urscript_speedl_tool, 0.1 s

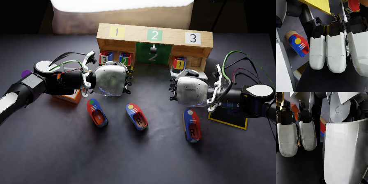R 167 655 319, 0 96 27, 100 1 -5, 18, tips 40 93 66, 43 48 72, 22 73 5, 37 71 -9, 48 71 -25. L -82 656 343, 2 100 6, 100 -1 -10, 19, tips 45 -93 69, 44 -47 71, 22 -72 11, 34 -72 -3, 47 -70 -18. Camera 726, 0 92 40, 100 0 0

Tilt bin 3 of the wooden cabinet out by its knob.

speedl(in_tool([-0.017, 0.006, 0.019, 0.00, 0.00, 0.00]), a=5) # right
rq_move(255) # right
set_thumb([0.000, 0.000, 0.000]) # right
set_index([0.000, 0.000, 0.000]) # right
set_middle([0.000, 0.000, 0.000]) # right
set_ring([0.000, 0.000, 0.000]) # right
set_little([0.000, 0.000, 0.000]) # right
speedl(in_tool([-0.016, 0.001, 0.024, 0.00, 0.00, 0.00]), a=5) # left
rq_move(255) # left
set_thumb([0.000, 0.000, 0.000]) # left
set_index([0.000, 0.000, 0.000]) # left
set_middle([0.000, 0.000, 0.000]) # left
set_ring([0.000, 0.000, 0.000]) # left
set_little([0.000, 0.000, 0.000]) # left
